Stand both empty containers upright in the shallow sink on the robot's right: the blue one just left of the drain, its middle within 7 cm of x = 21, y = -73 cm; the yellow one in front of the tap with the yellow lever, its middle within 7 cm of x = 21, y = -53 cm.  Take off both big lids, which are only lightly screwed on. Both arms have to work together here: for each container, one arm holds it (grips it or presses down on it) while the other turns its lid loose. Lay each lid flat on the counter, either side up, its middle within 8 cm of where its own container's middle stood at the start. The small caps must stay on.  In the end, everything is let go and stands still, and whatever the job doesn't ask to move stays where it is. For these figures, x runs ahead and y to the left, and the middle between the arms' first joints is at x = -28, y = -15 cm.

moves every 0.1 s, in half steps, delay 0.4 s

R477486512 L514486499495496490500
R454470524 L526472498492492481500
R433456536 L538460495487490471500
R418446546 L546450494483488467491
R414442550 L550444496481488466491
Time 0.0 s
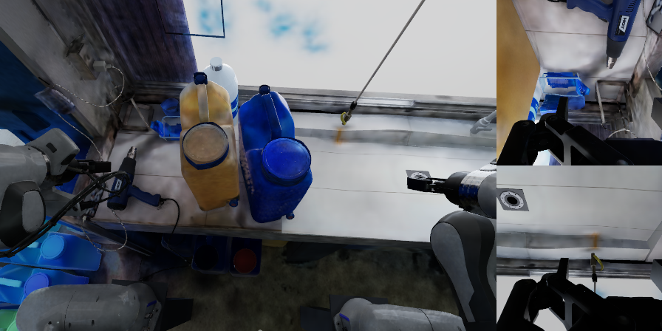C564 R614663319504588548400501506089e588620172 L394666332504589546400502504089e399621183

R414442550 L550444500481488464493
R414444550 L550446502479488464500
R414444548494500505500 L548446500478488462500
R414444546494500505500 L548446500479488464500
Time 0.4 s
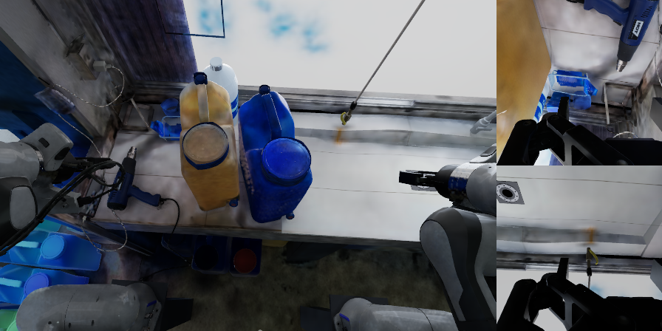C564 R607658323505587549400503506089e589618173 L398662331512589544401513499083e399620184

R412446546494500505500 L548444500479488464491
R410446546492500505500 L548444498479490464491
R410450544492500505500 L548444498479490464493
R406454545491498507500 L554444497479490464496
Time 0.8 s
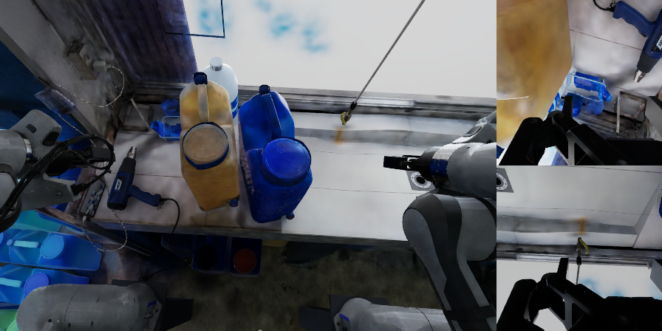C564 R594650330505587550400503506089e589613180 L405654331526589538406532491079e396617187

R404460545489496507500 L560444499479490464495
R401464543487496509500 L564444498479492464500
R401472543485494509493 L576450497481496466495
R399480541483492512493 L586456498481500466495
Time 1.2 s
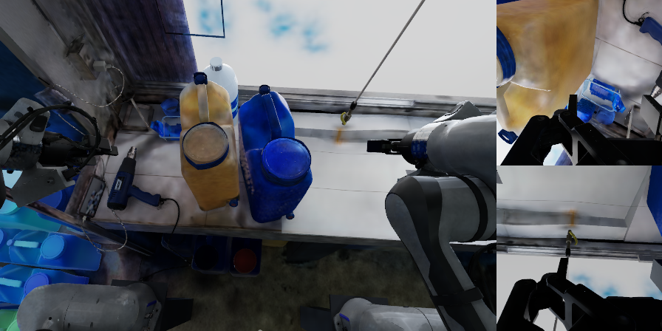C564 R584644336505587549400503505089e589608186 L411648330537586534412544484070e395615190

R399484541483492512494 L596462497483502467500
R422488531485494509500 L574470497486504475500
R422492529485492509494 L578478499488506483500
R418496527483492512494 L584484500491508485500
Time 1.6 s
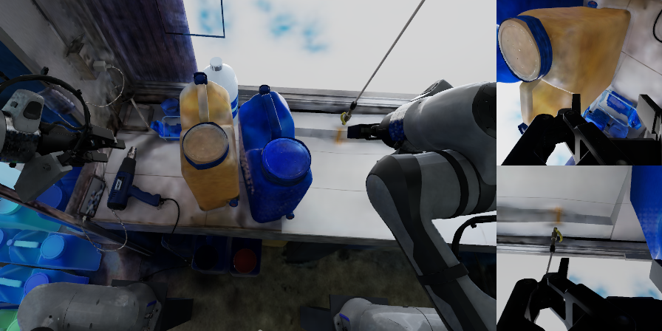C564 R570639343501589545400500502081e588602196 L422641330552580530422559477061e392612193

R406498528479490514494 L599488501493510487500
R422496523483492512500 L581490505495508490500
R420498525481490512494 L583496511497508492495
R416500526481490512494 L587498512497510492495
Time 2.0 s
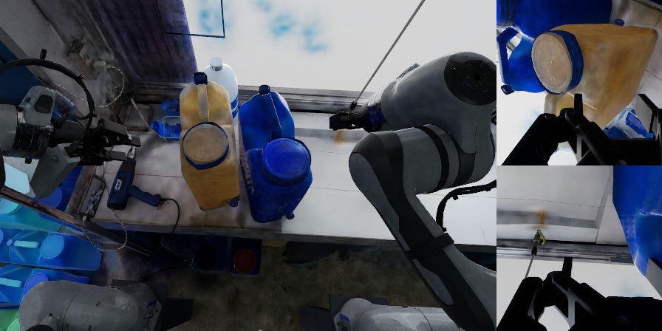C564 R560639347496591540400497498075e588598205 L433639329561575524428566476061e390611195

R406502527479488512495 L599502511499512490500
R422500523481490512500 L581502511499510492500
R418500525481490512494 L583504511499512492500
R416500528479490512494 L587506510501512492500
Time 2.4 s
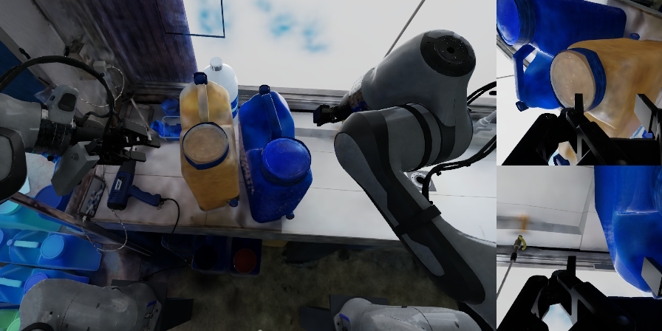C564 R551640351491594534400493494072e588596213 L444638328565573520430568479058e388609198

R408500528479488514500 L597506509503514492500
R422498523483490512500 L581504511503512494500
R420498525481490512495 L583506511501514494495
R416498526479488512495 L587504510501514494495
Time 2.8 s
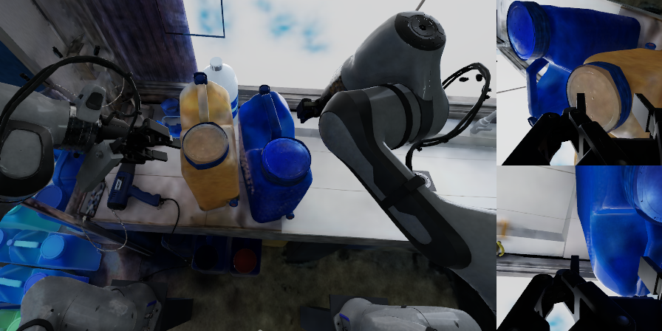C564 R540642354485595527401488489066e588594224 L456639329569571515431571482056e387607202

R406498527479488512495 L599502511503516492500
R422496523481490512500 L583500513503512494500
R445494515487494509500 L588500514503514494500
R468488507491498507500 L590500516503514494500
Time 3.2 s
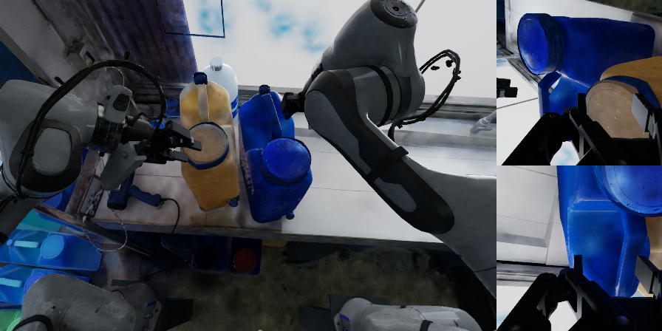C564 R530644358480596519403483485060e587594235 L468641328572569511433573487053e386604206

R484484499492500505500 L598498515503516492500
R487482493494500503500 L586498514501512494500
R489484491 L580500515501512494495
R489486491 L570498516501510494495
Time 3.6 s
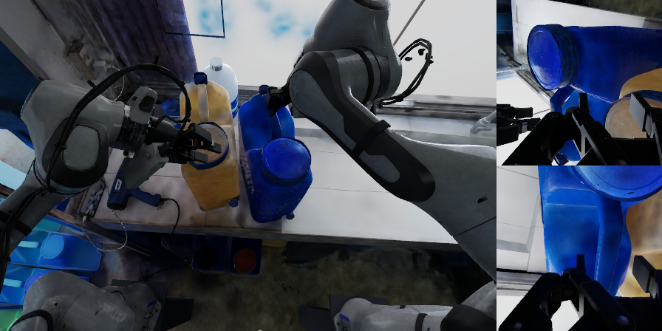C564 R521646362475596511404478481057e586595245 L479643328574567507434575492051e387601212

R489488491 L564496514503510494500
R489490491 L557494513503508494500
R489490491 L549494514502506496500
R489490491 L543492512502506496500
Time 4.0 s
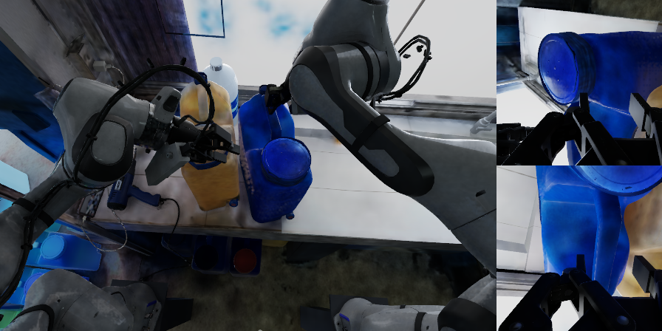C564 R520645363475596511404477481057e586595247 L490644328576565502436576496048e389599219

R491490491 L539492511502504496500
R491490491 L537492511502504496500
R491490493 L535492511
R491492495 L535494509504504496500
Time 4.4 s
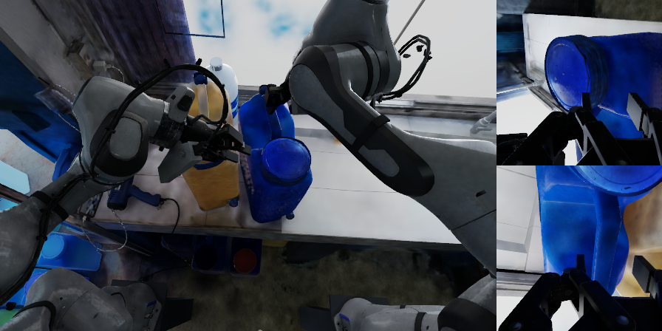C564 R520645363475596511405477481057e586595247 L497645329577563499437577499046e390597224

R491494495 L531492509
R491494495 L525492510
R491494495 L519492508
R493494495 L517490509
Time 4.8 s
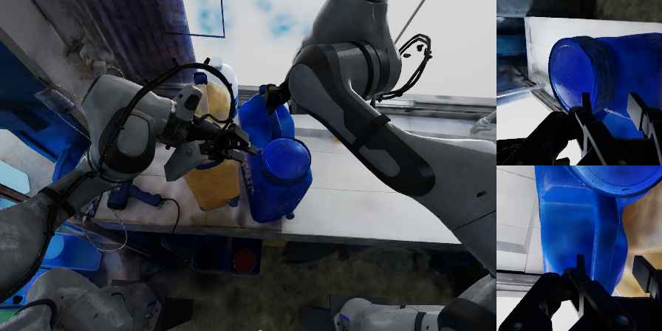C564 R520645362475596510404477481057e586595247 L500645329578563498437578500046e391596226

R493494495 L515490509
R494494497 L515490509
R496494496 L515492509
R496496496 L515492509
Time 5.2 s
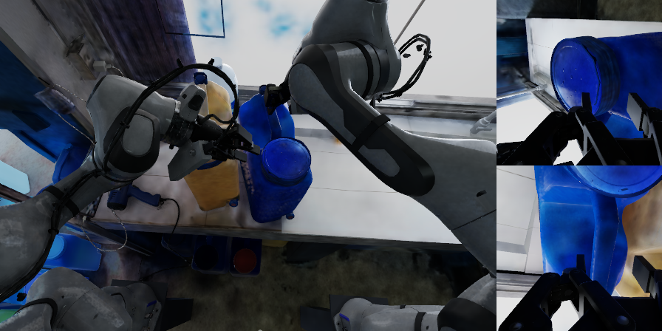C564 R520645362475596510404477481057e586595247 L501645329578562497438578501046e392596227

R496496496 L513494507
R496496496 L512494505
R496496496 L510494505
R496496496 L510494505
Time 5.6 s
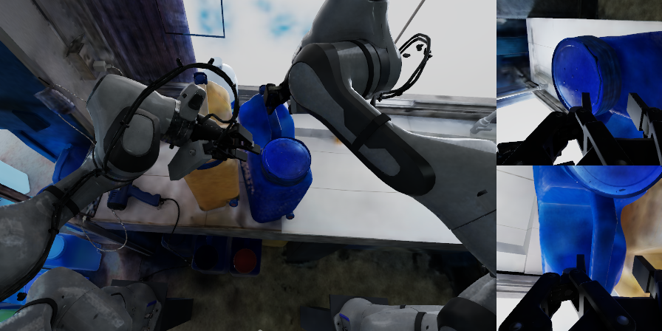C564 R519644362475596510405477481057e586595247 L502645330578562498438578501046e392596227

R496496498 L510494505
L510494503
L508496503
L506498501
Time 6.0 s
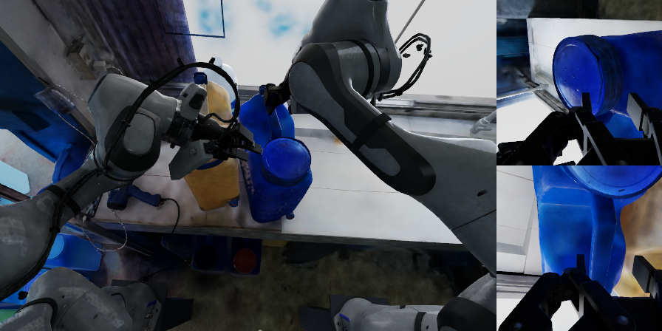C564 R519644362475596509405477481057e586595247 L502645330579562498438579502046e392596227

hold
hold
hold
R498526502500502500500 L516514499
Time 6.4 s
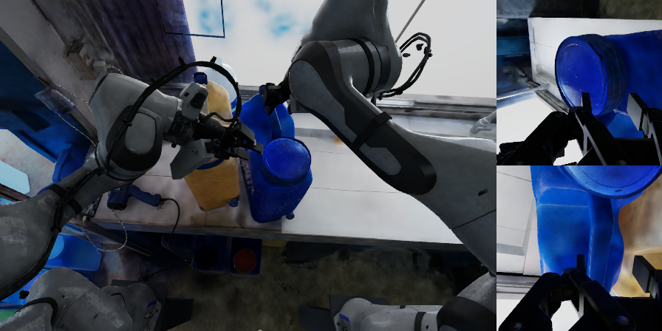C564 R519644361474596509405476482057e585595247 L503644330579562498438579502046e393596228

R496546504500504500500 L526526498
R497550506 L528530496
R495556509 L526534496
R495552509504504502500 L520530496
R495548509506504501500 L514526497
R497536506506504501500 L508520495
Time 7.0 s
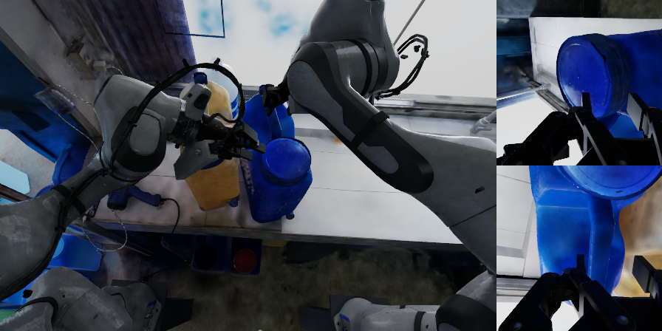C564 R518646361474596507404476483057e585595248 L505645330579561498439579502046e393595229

R496532504506504501500 L504516496
R496528504506504501500 L502514496
R496526504506502501500 L502512496
R496528504506502499500 L502512496
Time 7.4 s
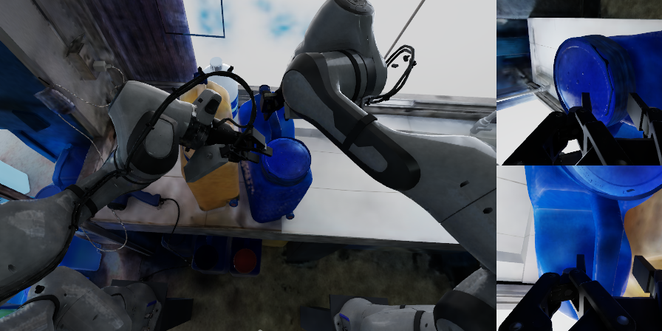C564 R517653362474596507404476484057e585596249 L510649330579561498439579502046e395595231

R496528504506502499500 L502512496
R496528504506502499500 L502512496
R499522506506502499500 L501512494
R503516506508502499500 L501512494
